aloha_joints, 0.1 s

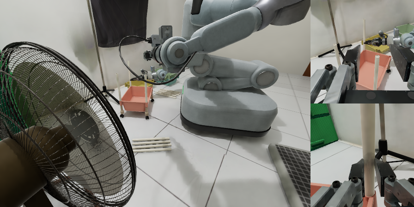R joints -58 54 -21 82 38 26 15, 527 -122 218, 93 34 -14, 33 -94 -9, 15. L joints 149 -40 -95 -108 -69 -18 75, 240 338 529, 49 -85 -19, -86 -50 1, 40. Camera 76 1033 657, 16 -85 -50, -98 -19 0
[2.607, -0.691, -1.665, -1.890, -1.200, -0.323, 1.309, 0.39, -1.017, 0.947, -0.365, 1.431, 0.669, 0.453, 0.255, 0.15]

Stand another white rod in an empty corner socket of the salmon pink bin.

[2.607, -0.691, -1.665, -1.890, -1.200, -0.323, 1.309, 0.40, -1.021, 0.961, -0.367, 1.427, 0.581, 0.431, 0.296, 0.00]
